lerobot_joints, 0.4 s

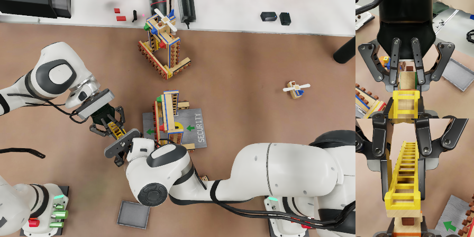R joints 78 16 3 -109 -54 142 80, 201 154 265, 56 36 -75, 61 -79 8, 32. L joints -39 -14 6 -137 -47 101 131, 224 179 311, -56 -49 -66, -61 79 -7, 31. Camera -12 -4 1117, 35 -4 -93, 0 -100 4
{"right_j1.pos": 77.6, "right_j2.pos": 16.3, "right_j3.pos": 2.8, "right_j4.pos": -109.4, "right_j5.pos": -54.0, "right_j6.pos": 142.1, "right_j7.pos": 79.7, "right_grip.pos": 36, "left_j1.pos": -38.8, "left_j2.pos": -13.7, "left_j3.pos": 5.8, "left_j4.pos": -137.4, "left_j5.pos": -47.0, "left_j6.pos": 101.5, "left_j7.pos": 131.0, "left_grip.pos": 35}

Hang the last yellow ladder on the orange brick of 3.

{"right_j1.pos": 77.6, "right_j2.pos": 16.3, "right_j3.pos": 2.8, "right_j4.pos": -109.3, "right_j5.pos": -54.0, "right_j6.pos": 142.1, "right_j7.pos": 79.6, "right_grip.pos": 0, "left_j1.pos": -39.3, "left_j2.pos": -12.8, "left_j3.pos": 5.3, "left_j4.pos": -138.2, "left_j5.pos": -47.9, "left_j6.pos": 103.3, "left_j7.pos": 131.9, "left_grip.pos": 0}
